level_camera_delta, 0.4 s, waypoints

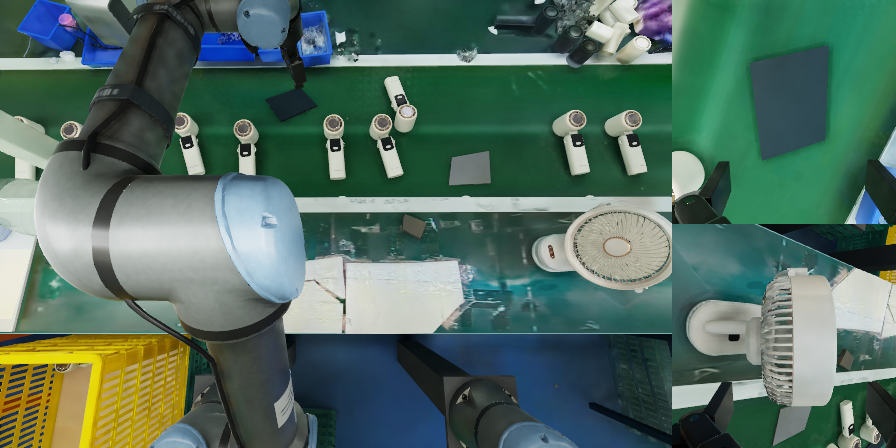R 634 463 107, -59 79 -13, -78 -61 -16, 88. L -111 626 535, -1 100 0, -37 -1 93, 88. Camera 739, -1 97 23, 100 1 0

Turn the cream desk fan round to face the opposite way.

R491510499500500499500 L504568509499496499500
